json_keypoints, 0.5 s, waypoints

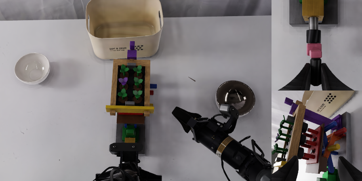R 325 -139 167, 72 64 -27, 8 -47 -88, 53. L 192 6 83, 34 -3 -94, -6 -100 1, 13. Camera -3 -4 968, 45 -1 -89, -3 -100 0
{"right": {"points": [238.8, -215.9, 199.8, 322.1, -122.1, 199.0, 328.2, -156.6, 134.7]}, "left": {"points": [151.4, 9.1, 195.3, 191.1, -11.0, 82.7, 193.1, 22.2, 82.4]}}

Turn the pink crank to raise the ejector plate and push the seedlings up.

{"right": {"points": [238.9, -216.1, 199.9, 322.2, -122.1, 199.2, 328.4, -156.9, 134.6]}, "left": {"points": [151.6, -8.8, 186.7, 191.5, -21.3, 73.8, 192.8, -1.4, 73.8]}}
